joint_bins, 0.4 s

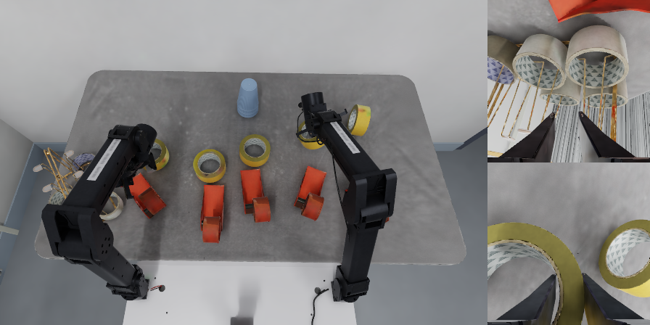R joints 11 121 100 -39 29 -15, 524 -283 105, 50 -39 -77, 17 -83 53, 20. L joints -5 100 82 -82 -40 56, 292 388 146, -11 65 -75, -92 -35 -18, 18. Camera 0 1 907, 42 -1 -91, 1 -100 1

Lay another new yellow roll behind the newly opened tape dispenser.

116 100 74 168 86 159 0 102 107 134 121 155 108 53
